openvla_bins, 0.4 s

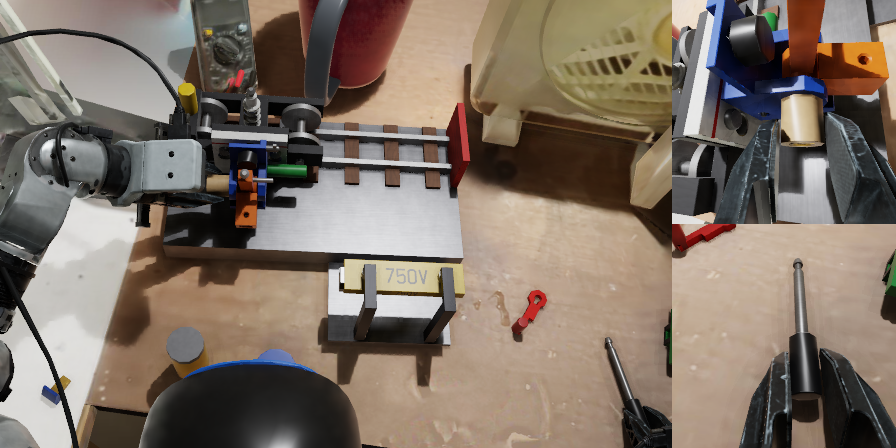R 329 208 716, -15 -48 86, 99 -9 12, 16. L -133 -42 714, 70 8 71, -2 99 -10, 22. Camera 716, 9 -46 -88

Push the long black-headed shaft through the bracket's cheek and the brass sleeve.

115 77 135 174 109 64 0 128 128 128 128 128 128 0
